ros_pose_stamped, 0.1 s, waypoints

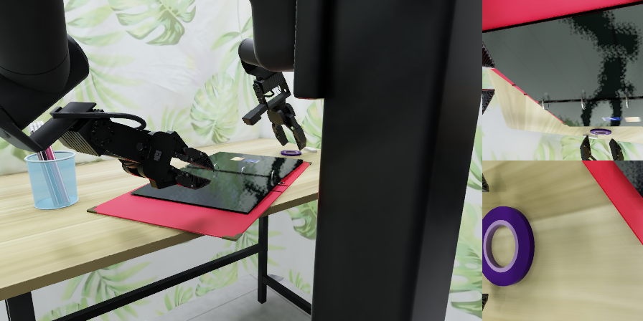R 355 -368 23, -4 -46 -89, 100 -9 0, 85. L 65 156 88, 22 -87 -43, 13 -41 90, 21. Camera -480 479 269, 78 -58 -24, -60 -80 0
right_pose: {position: {x: 0.3549, y: -0.3685, z: 0.0233}, orientation: {x: 0.718, y: 0.654, z: -0.177, w: 0.161}}
right_gripper: {position: 0.0847}
left_pose: {position: {x: 0.0648, y: 0.1565, z: 0.0880}, orientation: {x: 0.839, y: 0.117, z: 0.061, w: 0.529}}
left_gripper: {position: 0.0205}

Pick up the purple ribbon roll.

right_pose: {position: {x: 0.3529, y: -0.3674, z: 0.0127}, orientation: {x: 0.717, y: 0.655, z: -0.176, w: 0.160}}
right_gripper: {position: 0.0855}
left_pose: {position: {x: 0.0650, y: 0.1565, z: 0.0874}, orientation: {x: 0.839, y: 0.117, z: 0.060, w: 0.529}}
left_gripper: {position: 0.0197}
